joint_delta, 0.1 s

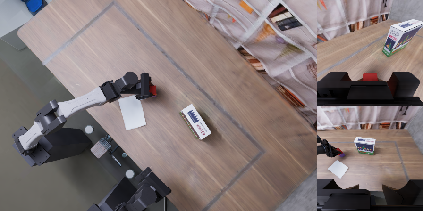R joints 0 73 70 -41 -1 0, 338 -248 226, 73 1 -69, 1 -100 -1, 73. L joints -15 137 106 -3 23 15, 590 39 62, 64 -57 -52, -66 -75 0, 38. Camera 463 -128 1437, 7 7 -99, 72 -70 0

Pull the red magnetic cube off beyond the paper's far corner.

L500493512476500501462
